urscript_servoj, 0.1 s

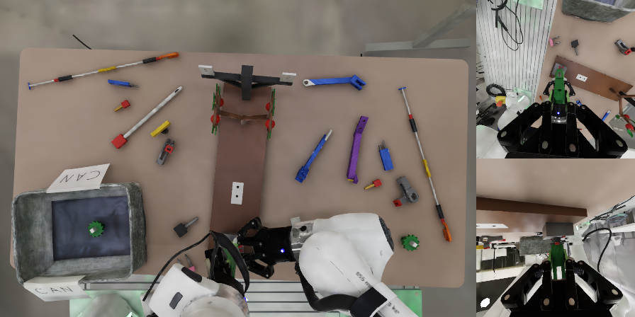R joints 60 -9 -17 -152 91 132 46, 255 23 88, -22 84 -50, -97 -25 0, 27. L joints 15 -40 -54 -123 -33 96 -130, 255 28 245, 0 -1 -100, 97 24 0, 27. Camera 455 -8 852, 2 2 -100, -1 -100 -2
servoj([1.0395, -0.1514, -0.2888, -2.6507, 1.5819, 2.3054, 0.8087]) # right
rq_move(176) # right
servoj([0.2673, -0.6942, -0.9490, -2.1433, -0.5694, 1.6803, -2.2645]) # left
rq_move(176) # left

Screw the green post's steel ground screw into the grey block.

rq_move(135) # right
servoj([0.2665, -0.6942, -0.9484, -2.1440, -0.5697, 1.6816, -2.2642]) # left
rq_move(254) # left
